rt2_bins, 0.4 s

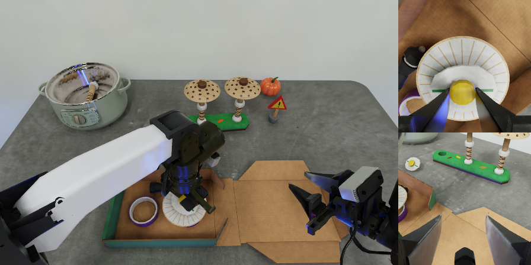R 297 -245 183, 74 52 -43, 57 -82 -1, 45. L 303 2 88, 0 3 -100, -73 -68 -2, 26. Camera 73 -34 605, 65 0 -76, 0 -100 0

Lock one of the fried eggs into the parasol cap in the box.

0 128 128 128 128 128 128 122 127 127 109 126 127 127 255
